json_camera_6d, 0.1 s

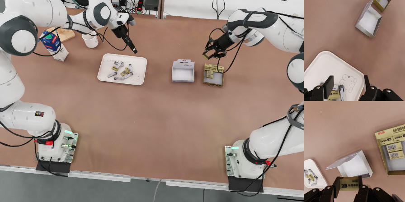R 329 -273 1122, -52 38 77, 77 60 22, 38. L -107 -305 1120, 48 59 65, 36 55 -76, 58. Camera 1085, 2 -41 -91
{"right": {"position": [0.329, -0.273, 1.122], "rotation": [0.381, -0.702, 0.602, 0.767, 0.604, 0.219], "gripper": 0.038}, "left": {"position": [-0.107, -0.305, 1.120], "rotation": [0.803, -0.593, -0.051, 0.357, 0.549, -0.755], "gripper": 0.058}}

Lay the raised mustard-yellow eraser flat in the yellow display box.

{"right": {"position": [0.364, -0.261, 1.134], "rotation": [0.343, -0.773, 0.533, 0.859, 0.488, 0.156], "gripper": 0.000}, "left": {"position": [-0.128, -0.294, 1.133], "rotation": [0.865, -0.497, 0.068, 0.409, 0.618, -0.671], "gripper": 0.058}}
